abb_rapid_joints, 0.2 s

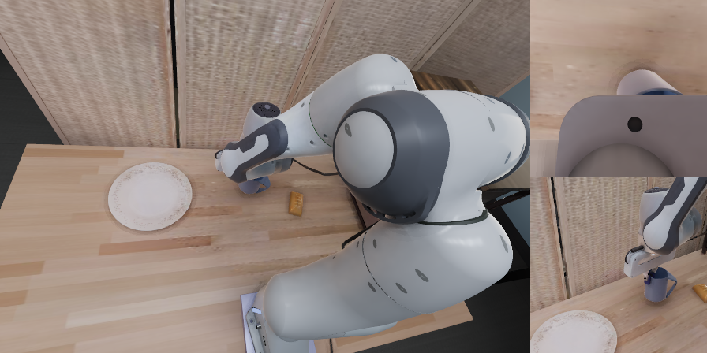R joints -6 8 14 -150 -6 157 52, 426 70 114, 0 0 -100, 9 -100 0, 4. Camera -1 251 804, 49 -30 -82, -16 -95 26
MoveAbsJ [-6.2,8.0,14.0,-149.7,-6.3,157.2,52.3], vmax, fine, tool0;
g_MoveTo 4.3;

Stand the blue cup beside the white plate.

MoveAbsJ [-4.6,7.2,16.5,-151.0,-6.6,157.7,48.1], vmax, fine, tool0;
g_MoveTo 0.0;
